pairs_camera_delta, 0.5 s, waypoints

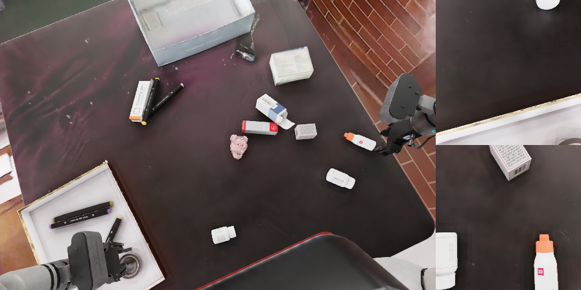R 413 -10 714, -3 26 96, 43 -87 25, 45. L -218 266 683, 39 15 91, 28 92 -27, 23. Camera 751, -1 -28 -96

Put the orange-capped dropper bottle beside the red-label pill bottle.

R: position x=-2 y=+0 z=+1 rotation rx=+0.1 ry=-0.2 rz=+0.2 grip=-1 | L: position x=+1 y=+1 z=+2 rotation rx=+0.0 ry=+0.1 rz=+0.1 grip=+1
